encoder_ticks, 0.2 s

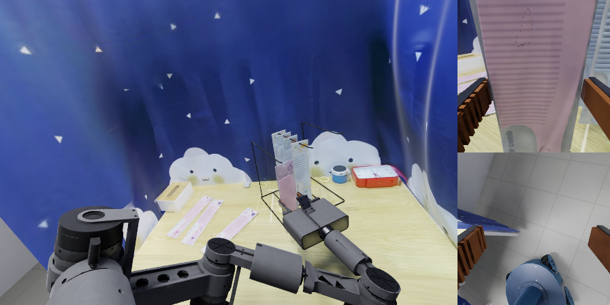R joints 92 9 -114 -65 -123 -107, 314 -486 417, 56 1 -83, -44 -85 -30, 68. L joints 13 94 -43 10 122 -113, 543 425 156, 28 96 0, 96 -28 -1, 59. Base. Head 56 32. Camera 161 33 596, 44 80 -40, 79 -56 -24
3093,2156,754,1313,651,830,68,2196,3113,1554,2161,3441,758,59,0,0,2048,2685,2412

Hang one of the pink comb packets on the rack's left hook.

3093,2156,754,1313,651,830,68,2193,3104,1551,2160,3436,757,49,0,0,2048,2684,2413
